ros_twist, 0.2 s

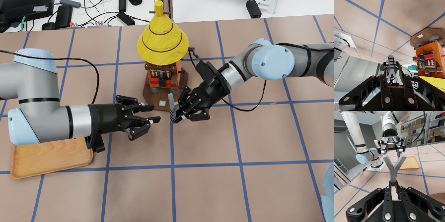R 425 -23 194, -45 81 -38, 89 39 -23, 16. L 413 42 255, 28 -82 -50, 90 40 -15, 42. Camera 166 -19 798, 42 4 -91, -3 -100 -5

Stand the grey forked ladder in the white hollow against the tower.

right_twist: {linear: {x: 0.002, y: 0.011, z: 0.003}, angular: {x: 0.05, y: -0.03, z: 0.00}}
right_gripper: {position: 0.000}
left_twist: {linear: {x: 0.000, y: 0.000, z: 0.000}, angular: {x: 0.00, y: 0.00, z: 0.00}}
left_gripper: {position: 0.042}
